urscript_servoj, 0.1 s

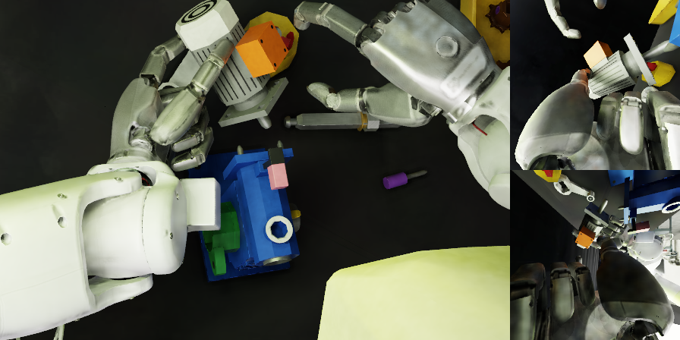R joints 115 -46 -43 110 -96 -32 -17, 466 -28 236, 34 51 -79, -77 -33 -55, 53, tips -53 -66 201, -49 -128 201, -22 -77 100, -1 -79 92, 17 -86 81. L joints 68 -47 -10 104 29 -35 35, 493 58 170, 63 -75 22, 50 17 -85, 54, tips -52 67 199, -52 134 200, -20 76 100, 0 78 94, 19 84 83. Camera 140 211 900, 29 -24 -93, -3 -97 24
servoj([2.0150, -0.8032, -0.7451, 1.9185, -1.6826, -0.5547, -0.2893]) # right
rq_move(112) # right
set_thumb([-0.053, -0.066, 0.201]) # right
set_index([-0.049, -0.128, 0.201]) # right
set_middle([-0.022, -0.077, 0.100]) # right
set_ring([-0.001, -0.079, 0.092]) # right
set_little([0.017, -0.086, 0.081]) # right
servoj([1.1825, -0.8136, -0.1747, 1.8085, 0.4985, -0.6123, 0.6141]) # left
rq_move(110) # left
set_thumb([-0.052, 0.067, 0.199]) # left
set_index([-0.052, 0.134, 0.200]) # left
set_middle([-0.020, 0.076, 0.100]) # left
set_ring([0.000, 0.078, 0.094]) # left
set_little([0.019, 0.084, 0.083]) # left

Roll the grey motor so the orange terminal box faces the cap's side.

servoj([1.9159, -0.8920, -0.7220, 1.9728, -1.5911, -0.7110, -0.3027]) # right
rq_move(103) # right
set_index([-0.049, -0.127, 0.201]) # right
servoj([1.1107, -0.8248, -0.0861, 1.8199, 0.3873, -0.6507, 0.5684]) # left
rq_move(227) # left
set_index([-0.051, 0.133, 0.200]) # left
